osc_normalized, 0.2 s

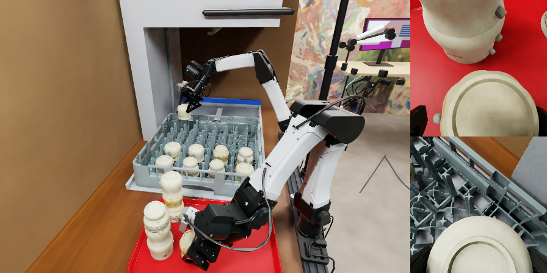R 518 -263 183, 51 43 -75, 69 -73 5, 73. L 327 375 51, 67 -13 -73, -17 -99 2, 83. Camera 207 764 624, 17 -85 -49, -98 -19 -2

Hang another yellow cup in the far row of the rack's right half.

[0.000, 0.000, 0.000, 0.000, 0.000, 0.000, 0.33, -0.002, 0.004, 0.003, 0.000, 0.000, 0.000, -0.76]
